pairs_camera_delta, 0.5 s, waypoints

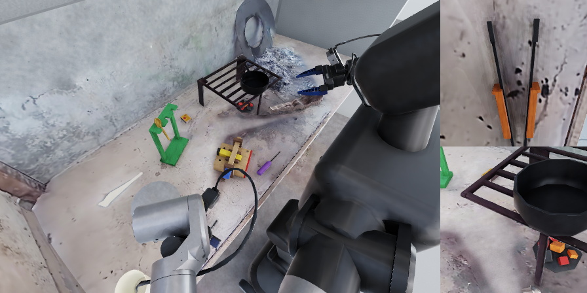R 330 -255 800, -90 11 42, 18 -79 59, 102. L -70 260 600, 7 47 88, 86 42 -29, 102. Camera 750, 0 -57 -82

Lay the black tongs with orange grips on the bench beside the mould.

R: position x=-133 y=+98 z=-20 rotation rx=-1.4 ry=-13.3 rz=-4.5 | L: position x=+0 y=+0 z=+0 rotation rx=+0.1 ry=+0.0 rz=+0.0
